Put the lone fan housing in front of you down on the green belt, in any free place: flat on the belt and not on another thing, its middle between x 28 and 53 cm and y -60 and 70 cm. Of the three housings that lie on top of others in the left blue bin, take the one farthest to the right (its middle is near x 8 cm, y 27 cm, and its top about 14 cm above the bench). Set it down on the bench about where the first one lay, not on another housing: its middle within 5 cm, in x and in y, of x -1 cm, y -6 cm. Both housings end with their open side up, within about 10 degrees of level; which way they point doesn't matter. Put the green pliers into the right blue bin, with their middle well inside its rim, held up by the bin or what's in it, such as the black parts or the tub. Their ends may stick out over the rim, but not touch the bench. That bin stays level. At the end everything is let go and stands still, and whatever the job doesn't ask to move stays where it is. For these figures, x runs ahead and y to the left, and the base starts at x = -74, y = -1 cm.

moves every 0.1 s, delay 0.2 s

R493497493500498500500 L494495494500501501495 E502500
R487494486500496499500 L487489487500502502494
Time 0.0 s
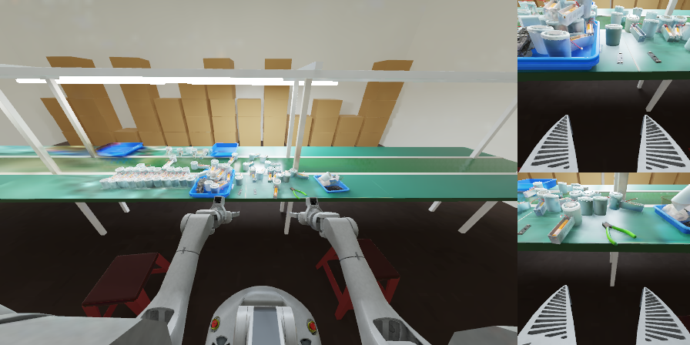C530 R561659410498564577600501501119e554602262 L457660412503565576600497498119e440602265 E500530

R475491471499493499491 L476481475500503504482
R469488462499491498491 L468475466500504505485
R464485455499490498488 L462471460500505506477
R463484451499490498492 L460469457500506507484
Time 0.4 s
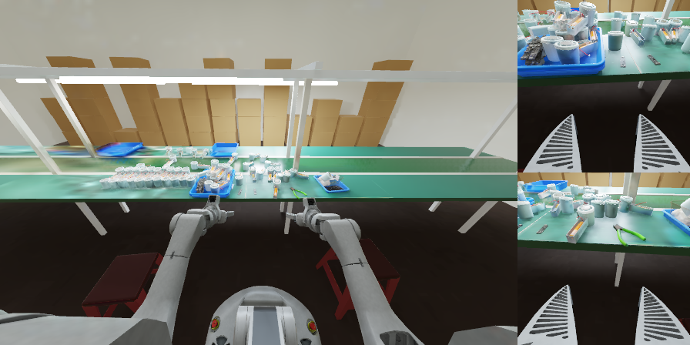C530 R553654403493564577600501509112e555603256 L450653406503564577600501495101e434601260 E500530

R464484450500489497488 L460468456500506507477
R466484451500489496492 L461468456499506507485
R467484452499490496490 L462468456499506507481
R466483453499490496494 L462468457500507507488
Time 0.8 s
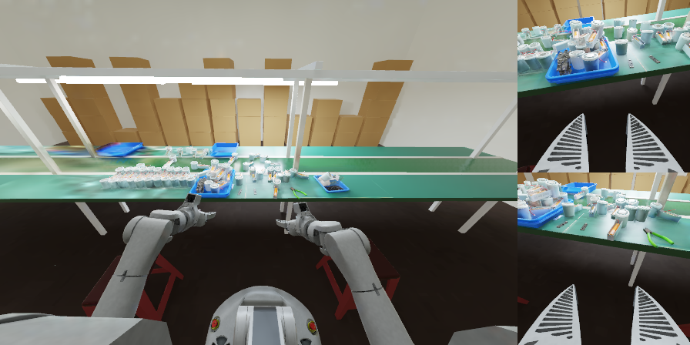C530 R535646384481564575597499525095e557604242 L434638390504563577599510488066e419598246 E500530

R468483455500490497500 L464471458499507507495
R471484458500491497500 L467472460499506507500
R477487465500492497500 L474476466500505506500
R483489473501494497500 L481482471500505504500
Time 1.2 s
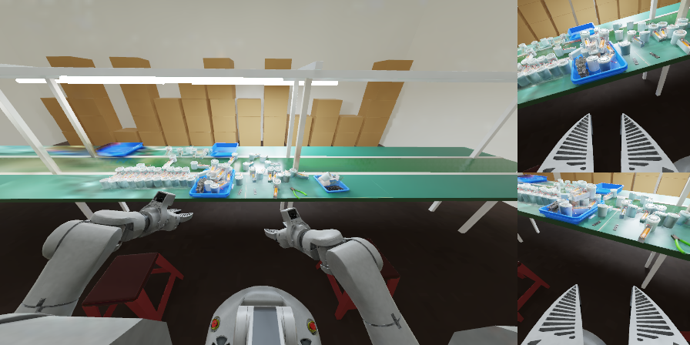C530 R517639365471565570591497541087e561604233 L416623374504563578596519480049e405588232 E500530

R491493482501497497500 L488488480499504503500
R496495488500498498500 L493493487499503502500
R502498495 L498496493
R504500499e496499495 L501500497
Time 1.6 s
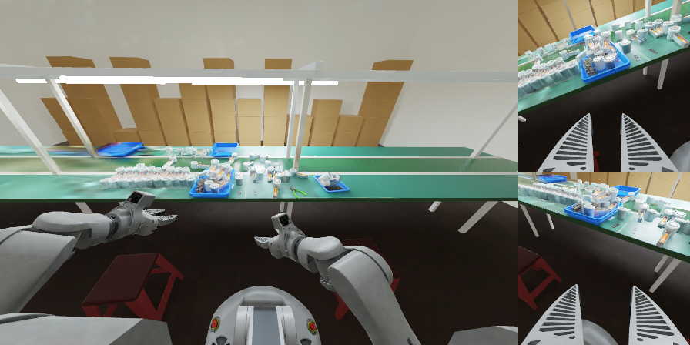C530 R508634355465565568587495549087e563603228 L407616364504563577594524476049e400580221 E500530

R505501501 L502500500
R503501500 L502499500
R504502500
R504503500e506500501
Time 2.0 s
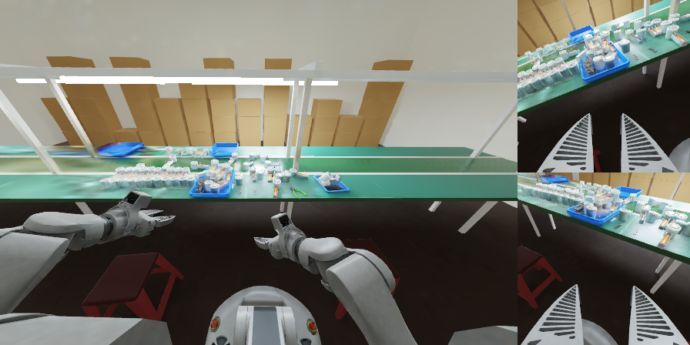C530 R508633354465565568587495550087e562603227 L407615363504563577593525475049e399579219 E500530

R503502500e509501502
R495501496e507501502
R495500498e506501502
R499498500
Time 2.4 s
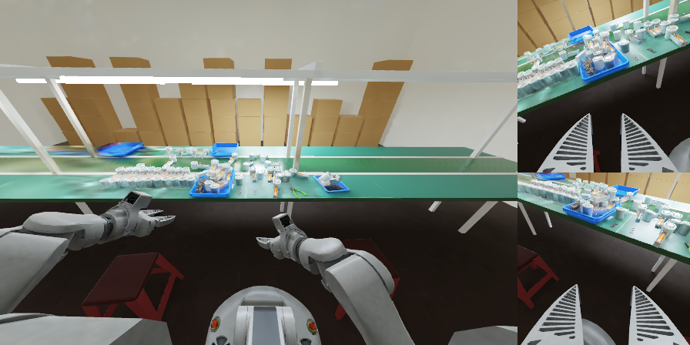C530 R510634354467565568587493548087e561603226 L407615363504563577593525474049e399578219 E500530

R498498500
R506499504
R504501501e507501502
R503502500e509501502
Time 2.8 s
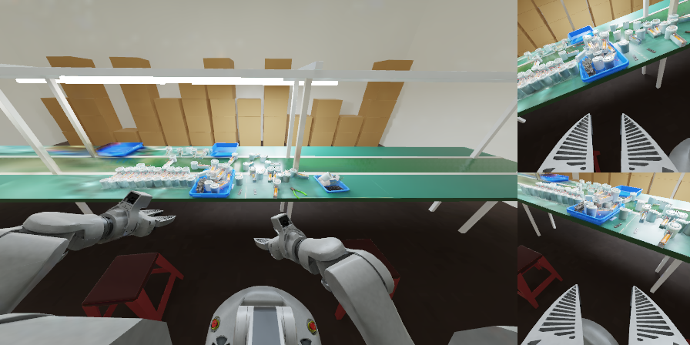C530 R508634354465565568587495550087e561603226 L407615363505563577593525474049e399578219 E500530

R503501500e510501502
Re509501503
Re510501503
Re510501503
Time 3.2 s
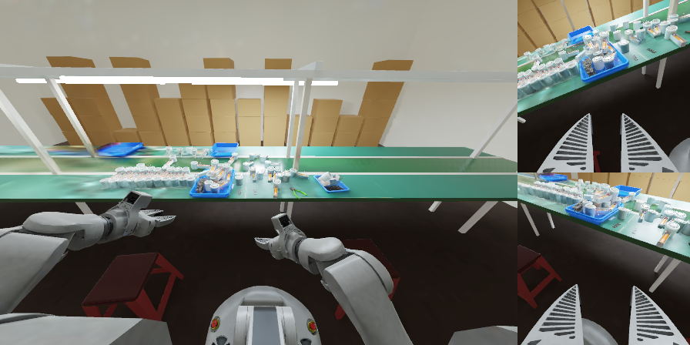C530 R509634354466565568587494549087e560603226 L407615363505563577593525474049e399578219 E500530

Re510501503
Re511501503
R500500500 B505499500
B509498500
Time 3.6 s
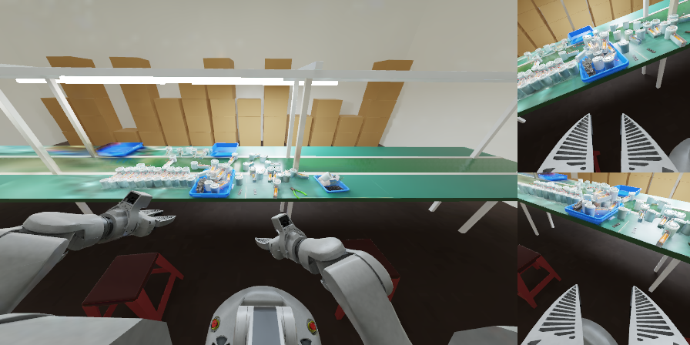C530 R509634354466565568587494549087e560603226 L407615363505563577593525474049e399578219 E500530

B514496500
Re503500501 B518495500
Re505501501 B520494500
Re505501501 B521493500
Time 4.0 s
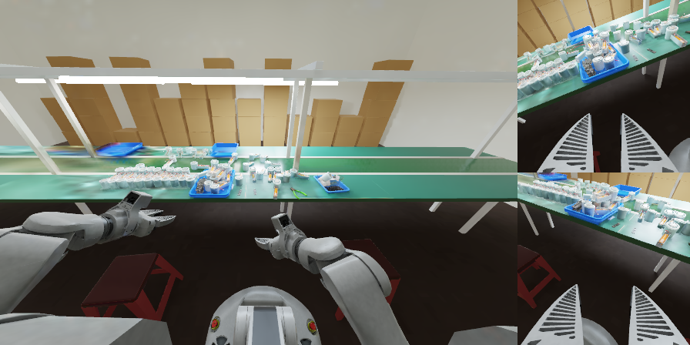C530 R511633353466565568587494549087e560601224 L409614362505563577593525474049e401577218 E500530

Re505501501 B521493500
Re505501501 B521493501
Re506501502 B520493501
Re506501502 B520494500
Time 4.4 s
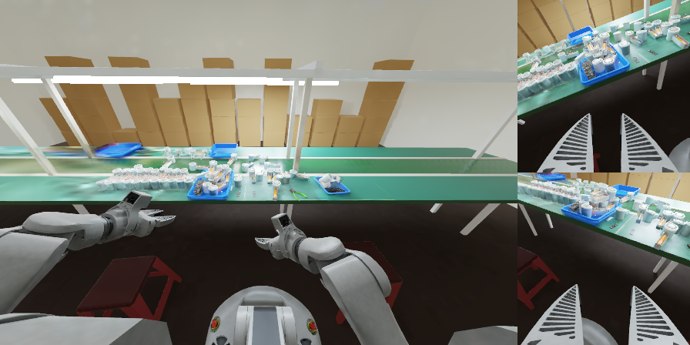C529 R506634351466565567587494549087e556603222 L405615359504563577594525475049e397579215 E500530

Re506501502 B520494500
Re506501502 B521494500
Re506501502 B521493501
Re506501502 B521493501
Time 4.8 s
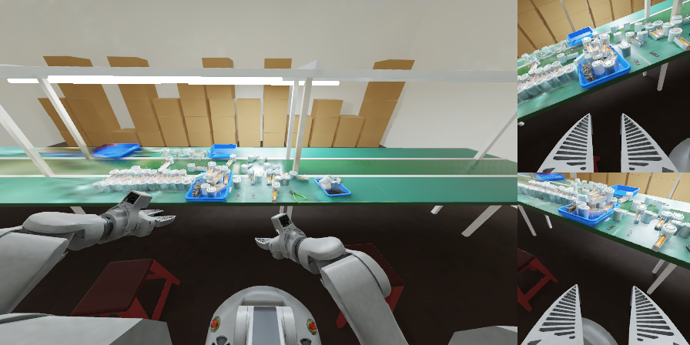C529 R508633354466565568587494549087e557602225 L407614363505563577593525474049e398577220 E500530

Re506501502 B521493501
Re506501502 B521493501
Re506501502 B520493500
Re506501502 B520493500
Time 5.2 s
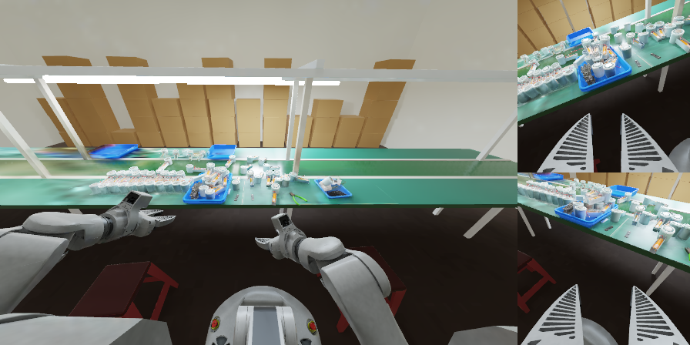C530 R510632353466565568587494549087e560601225 L409613362504563577594525475049e401577218 E500530

Re506501502 B520493500
Re506501502 B521494501
Re506501502 B521494501
Re506501502 B521494501
